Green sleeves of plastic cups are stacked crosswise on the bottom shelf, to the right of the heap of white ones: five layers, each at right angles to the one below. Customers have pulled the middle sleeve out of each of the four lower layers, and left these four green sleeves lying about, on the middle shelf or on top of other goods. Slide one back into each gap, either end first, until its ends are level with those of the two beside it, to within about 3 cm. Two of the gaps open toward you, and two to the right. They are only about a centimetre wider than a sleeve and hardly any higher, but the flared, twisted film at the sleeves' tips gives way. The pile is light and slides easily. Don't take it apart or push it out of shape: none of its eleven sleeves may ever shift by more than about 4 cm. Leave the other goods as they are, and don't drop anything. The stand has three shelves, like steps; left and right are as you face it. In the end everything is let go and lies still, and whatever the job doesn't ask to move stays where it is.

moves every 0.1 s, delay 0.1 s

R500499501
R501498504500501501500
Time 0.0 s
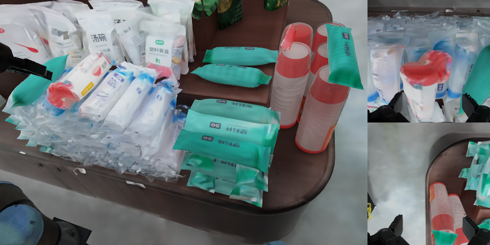C550 R590611327516588545405500532087 L379611400515587547406498533088

R502495509501503503500
R504491514502504505500
R505488519502506507500
R506487524502507509500
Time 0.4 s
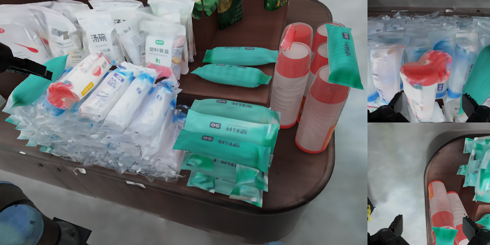C550 R591609330514588546407496536087 L379611400515587547406498533088

R506487529502508510500
R506487534502509511500
R506486540502510513500
R505487545502511514500
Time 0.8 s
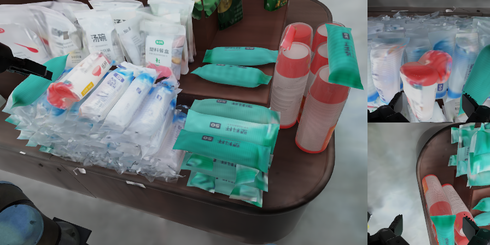C550 R593604341507588547412483545087 L379611400515587547406498533088

R504488550502512515500
R502491555501513516500
R501494560499514517500
R497498564498514517500
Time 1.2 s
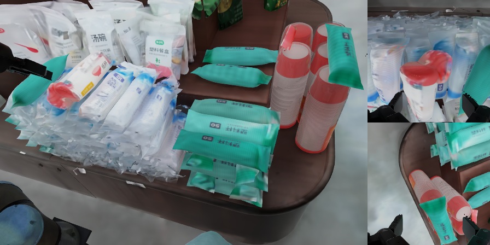C550 R594600359498588548425467557087 L379611400515587547406498533088

R493501567498514518500
R489506570497514518500
R485509573496515518500
R479514574494515518500
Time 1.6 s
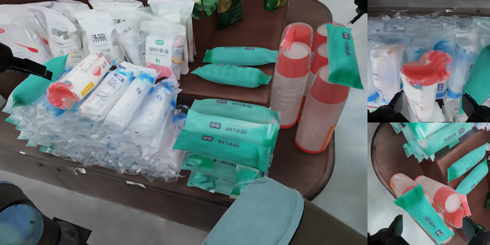C550 R591601383487587547445454570087 L379611400515587547406498533088

R474519574494515518500
R469523573493515517500
R464527572492514516500
R460530569491514515500
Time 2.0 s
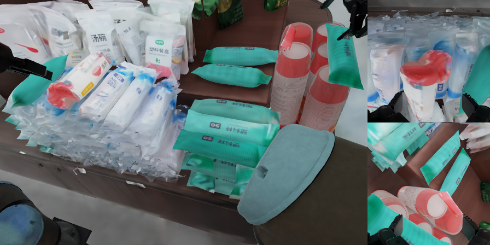C550 R582608410476587543470451582087 L379611400515587547406498533088

R457533566491514515500
R454535561490514514500
R452536556490513513500
R451537551490511512500
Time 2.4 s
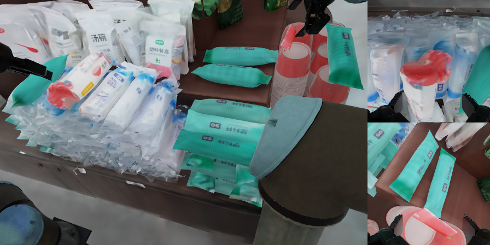C550 R566619433467587538494458591087 L379611400515587547406498533088

R451537545491511511500
R453535540491510509500
R455533534491509508500
R460529528492507507500
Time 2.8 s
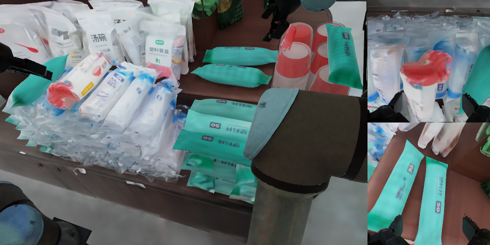C550 R549632449461586532511470595087 L379611400515587547406498533088

R465527522493506506500
R472522517495505504500
R479517512496504503500
R487510508498503502500
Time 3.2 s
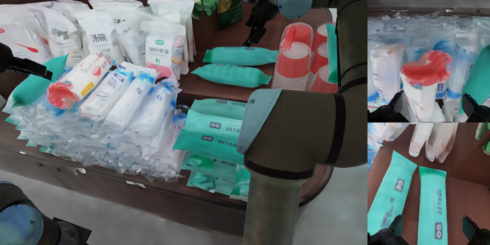C550 R537641456457586528520478596087 L379611400515587547406498533088

R494505504
R498501502
hold
hold
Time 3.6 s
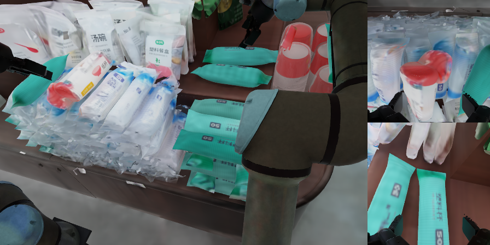C550 R534643458457586528522480595087 L379611400515587547406498533088

hold
R500506503498500500500
R500511506497500501500
R500515508496499501500
R499515508497499501500
R499515508497499500500
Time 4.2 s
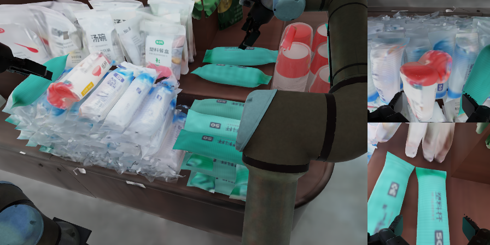C550 R534646460456586525522483596087 L379611400515587547406498533088

R499516507496500501500
R500514507496500501500
R499514505497500501500
R499515503497500500500
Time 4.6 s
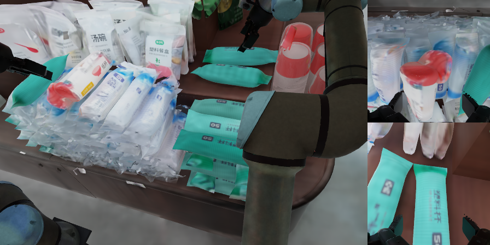C550 R534651463455587521522488597087 L379611400515587547406498533088

R498517502497500501500
R499518502496500501500
R499517502496500501500
R500513501
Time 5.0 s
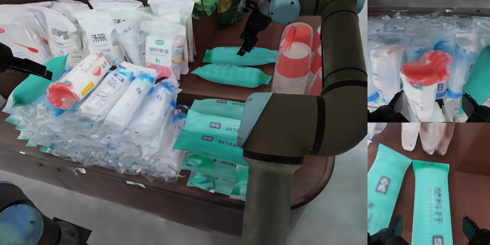C550 R533657464454587518522492597087 L379611400515587547406498533088

R499513501497500500500
R499514501497500501500
R499516502497500501500
R499518502497500501500
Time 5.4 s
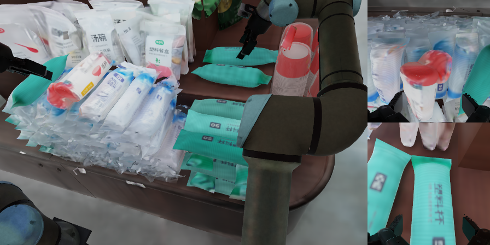C550 R533662464453587515522495597087 L379611400515587547406498533088

R499517502497500500500
R499513502497500500500
R499510501
R500508500498500500500
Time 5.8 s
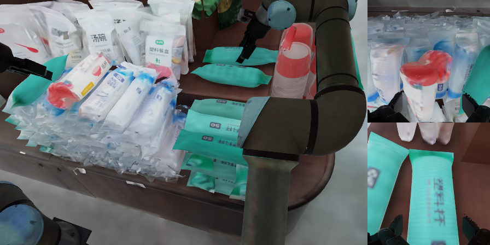C550 R532667465453587512522499598087 L379611400515587547406498533088

R500506499498500500460
R500502500499500500460
R500501500500500500460
R500501500500500500460
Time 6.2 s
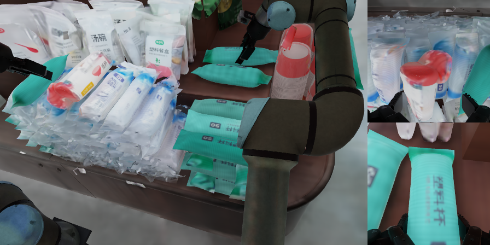C550 R532669465453588511522500598070 L379611400515587547406498533088

R500501499500500500460
R500501499500500500460
R500501499500500500460
hold
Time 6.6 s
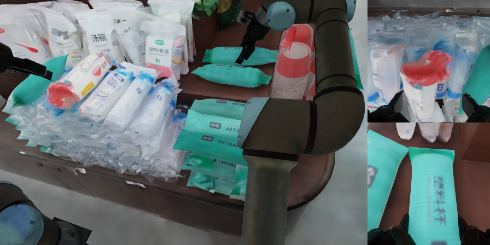C550 R532669465453587511522500598067 L379611400515587547406498533088

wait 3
R492484502503500500490
R483468504506500499490
R481463501510493497490
R486470497512486496490
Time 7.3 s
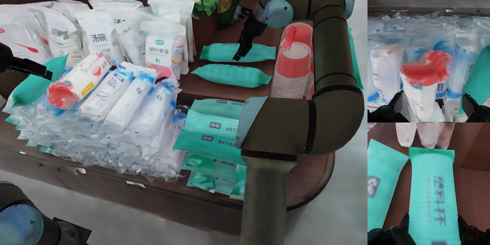C550 R529663466453587515521495598067 L379611400515587547406498533088

R493482493512481495490
R495486493512480496490
R497490492511480496490
R498491492511480496490
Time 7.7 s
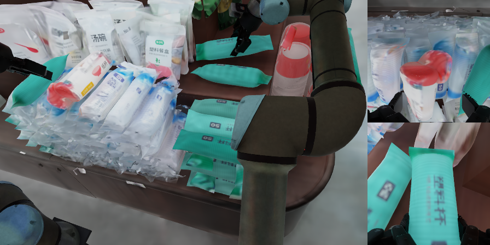C550 R526656464454587517499480598067 L379611400515587547406498533088

R498491492511481496490
R498492491511480496490
R498492491511480496490
R498492491511480495490
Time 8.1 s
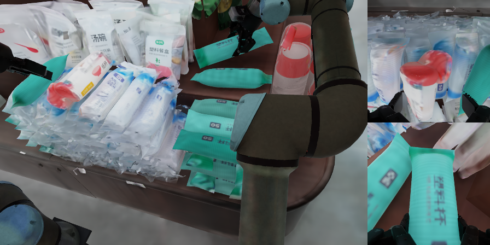C550 R525654461454587517474468591067 L379611400515587547406498533088

R499492492511480495490
R499492492511480495490
R498492492510480496490
R498492491510480496490
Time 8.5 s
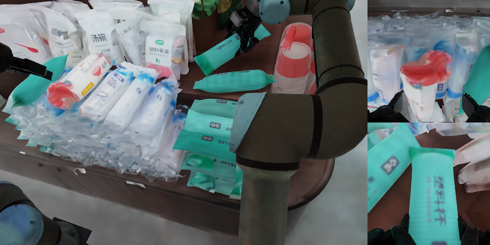C550 R524652458455587518450459576067 L379611400515587547406498533088

R498492491510480496490
R498492491511480496490
R498492492511480496490
R498492492511480496490
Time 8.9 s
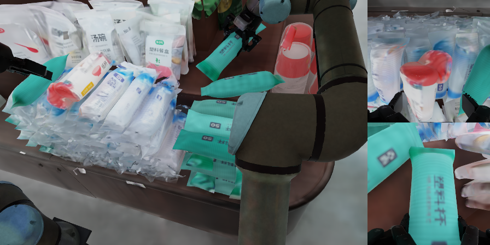C550 R523650455454587517432453556067 L379611400515587547406498533088

R499492491511480496490
R499493491511480496490
R499493491511480495490
R499492492510481495490
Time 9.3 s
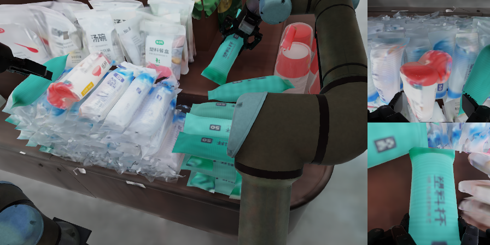C550 R523647452454587518418451530067 L379611400515587547406498533088

R499492491510481495490
R498492491510480496490
R498493491511480496490
R498492492511480496490
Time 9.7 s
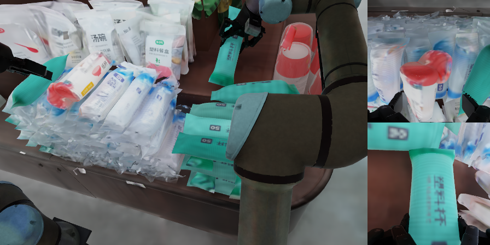C550 R522645449455587518412453503067 L379611400515587547406498533088

R498492492511480496490
R498492491511480496490
R498493491510480496490
R499493491511480495490
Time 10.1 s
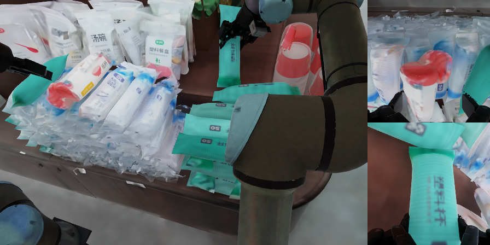C550 R521643446454587518413460471067 L379611400515587547406498533088

R499493491510480495490
R499492491511480495490
R498492491510480496490
R498493491511480496490
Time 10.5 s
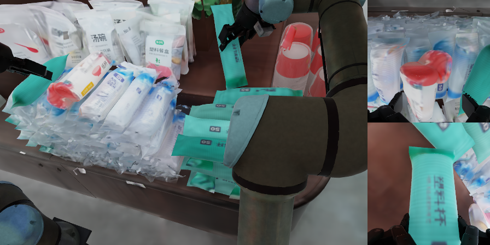C550 R521641444455587518420469448067 L379611400515587547406498533088

R498492491511480496490
R499493492511480496490
R499492492510480496490
R499493491510480496490
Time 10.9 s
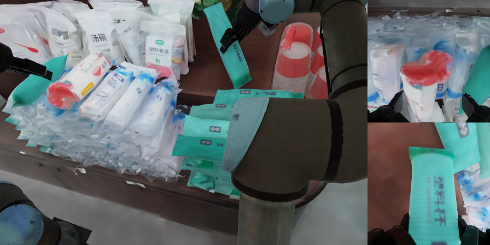C550 R520639441455587518435481427067 L379611400515587547406498533088

R498492491510480495490
R498493491511480495490
R499493492511480495490
R499493491511480496490
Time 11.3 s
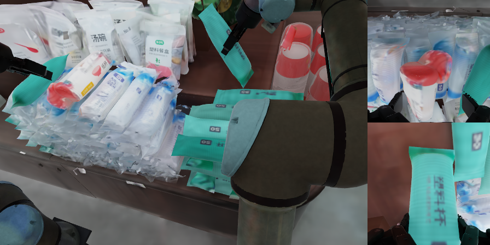C550 R519637437455587518458497410067 L379611400515587547406498533088

R499492491510480496490
R498493491510481496490
R498493491510481496490
R498493491511480496490
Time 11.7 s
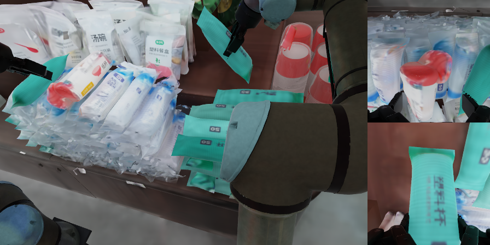C550 R519635435455587518478509403067 L379611400515587547406498533088

R498492491511480496490
R499493491511480495490
R500495494507487497490
R500497497503494498490
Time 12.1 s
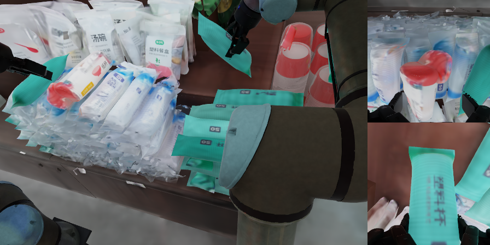C550 R518633432455587519503522403067 L379611400515587547406498533088

hold
hold
hold
hold
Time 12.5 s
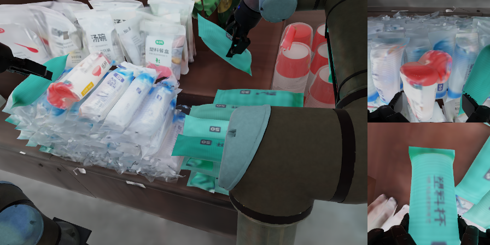C550 R518632432455587518506523403067 L379611400515587547406498533088

R500497497504493499490
R499495494508486497490
R498493492510480496490
R498493492510480495490
R498494492510480496490
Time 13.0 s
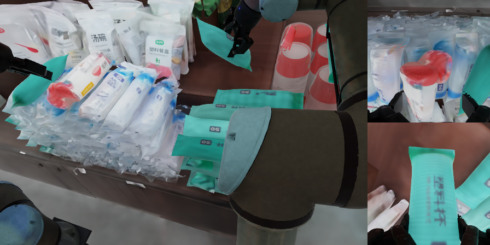C550 R517631430455587518523531408067 L379611400515587547406498533088

R498494491511480496490
R498494491511480496490
R499493492511480495490
R498493492510480495490
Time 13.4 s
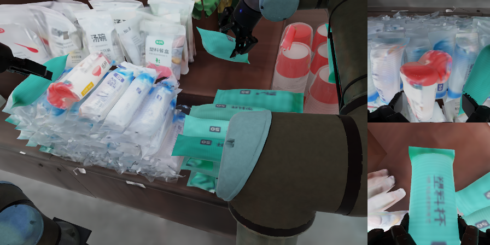C550 R517629427455587519546541421067 L379611400515587547406498533088

R498494492510480496490
R497494491510480496490
R498494491511480496490
R498494491510480495490
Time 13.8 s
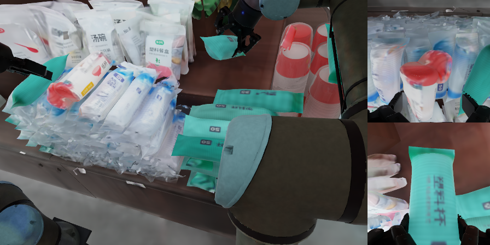C550 R516627424455587519566547441067 L379611400515587547406498533088

R499494491510480495490
R498494492510480496490
R498493492511480496490
R498494492510481496490
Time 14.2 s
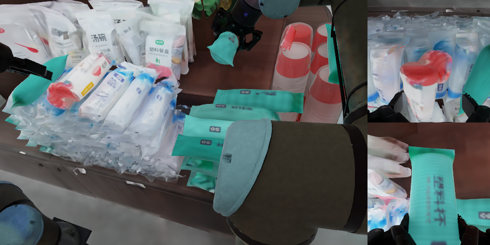C550 R515624421455587518581548466067 L379611400515587547406498533088

R498494491510481496490
R498494491510480496490
R498494491511479496490
R498494491511480495490
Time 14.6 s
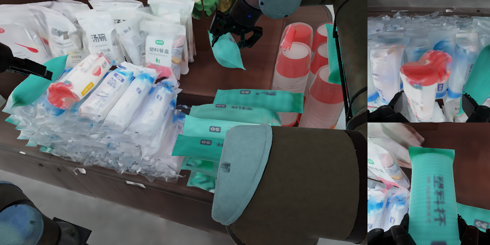C550 R515622418455587519589546498067 L379611400515587547406498533088

R498494491510480495490
R498494492510481495490
R498494492510480496490
R498494492511480496490
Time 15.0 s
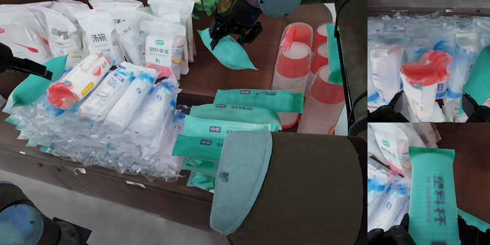C550 R514620415455588519588540525067 L379611400515587547406498533088

R498494492510480496490
R498494491510480495490
R498494491510480495490
R498493491511480495490
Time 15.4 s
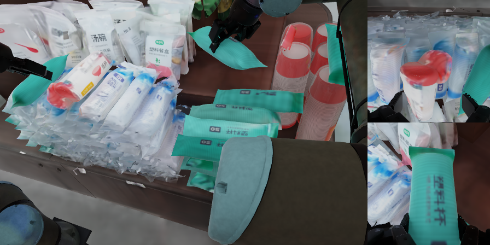C550 R513618412455588519582531548067 L379611400515587547406498533088

R498494491510480496490
R498494491510480496490
R498494491510480496490
R498494492510480496490
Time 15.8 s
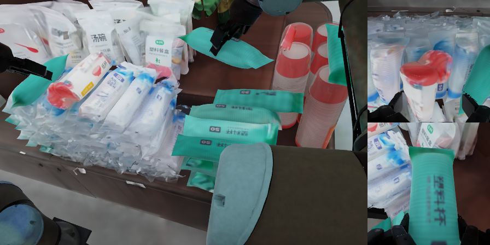C550 R513616409455587519566518573067 L379611400515587547406498533088

R498494491510480496490
R498495492509482496490
R498494493509484496490
R499497495507488497490
